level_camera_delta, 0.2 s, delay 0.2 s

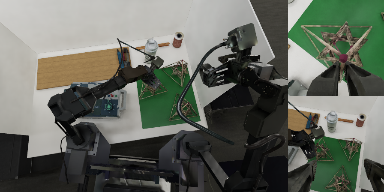R 212 425 244, -24 70 68, 94 0 34, 68. L 39 801 351, 21 95 22, 73 0 -68, 5. Camera 995, 1 95 31, 100 -1 0

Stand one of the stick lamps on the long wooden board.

R500500500500500500500 L504470499502501498495
